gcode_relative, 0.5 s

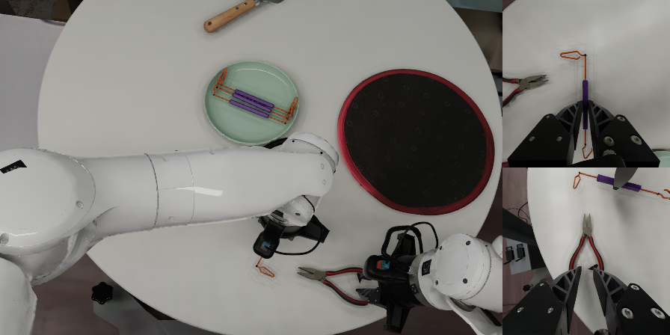R 265 -227 31, 9 33 -94, 96 -27 0, 24. L 365 -90 31, 0 0 -100, 50 86 0, 7. Camera 148 0 865, 36 -5 -93, -2 -100 5

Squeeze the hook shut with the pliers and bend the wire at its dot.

T1 G91 G1 X-0.4 Y-0.2 Z0.3 A0.0 B0.0 C0.0 S21.7
T2 G91 G1 X-14.5 Y30.3 Z0.2 A-0.2 B0.0 C-20.7 S0.0
